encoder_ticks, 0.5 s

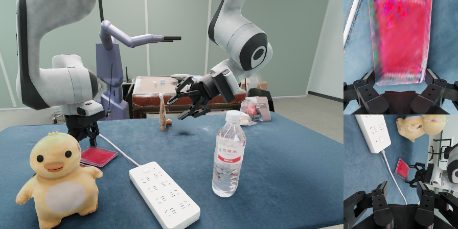R joints 7 8 -2 -138 73 118 84, 454 -37 179, -3 84 -54, -1 54 84, 50. L joints -26 31 27 -131 -34 155 103, 516 292 11, 0 0 -100, -87 49 0, 83. Camera -99 56 358, 93 -13 -33, -14 -99 0
2127,2142,2026,473,2880,3395,3001,50,1747,2402,2357,559,1664,3815,3218,83

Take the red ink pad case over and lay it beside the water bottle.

2127,2142,2025,473,2878,3395,3002,50,1719,2355,2387,545,1695,3774,3174,70
